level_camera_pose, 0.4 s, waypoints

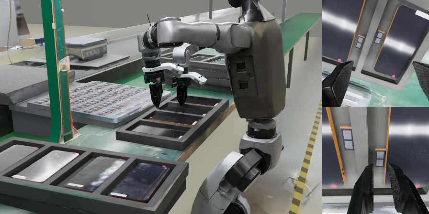R 78 410 1409, 3 100 -3, -40 -1 -92, 18. L -5 342 1184, 14 99 -1, -8 0 -100, 80. Camera 451, 0 29 96, 100 0 0
R519603602503600497460499408018 L499585546514599499492500400080

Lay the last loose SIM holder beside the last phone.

R521598604505600498457500410018
